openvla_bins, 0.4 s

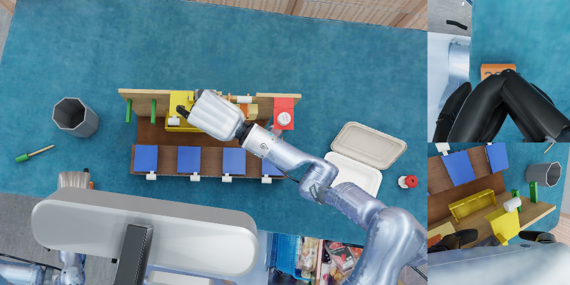R -41 -67 839, -47 0 88, -83 -34 -45, 55, tips -20 86 126, -34 127 145, -35 76 91, -47 74 74, -60 69 60. L -376 133 1053, 0 17 99, 1 -98 17, 63, tips 12 85 132, 30 133 150, 31 83 91, 43 85 73, 56 79 58. Camera 1107, 0 -17 -98

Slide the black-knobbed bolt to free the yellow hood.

139 109 136 125 127 140 125 128 128 128 128 128 128 128 128 128 128 128 128 128 128 128 128 128 128 128 128 128 172 128 128 128 128 128 128 128 128 128 128 128 128 128 128 128
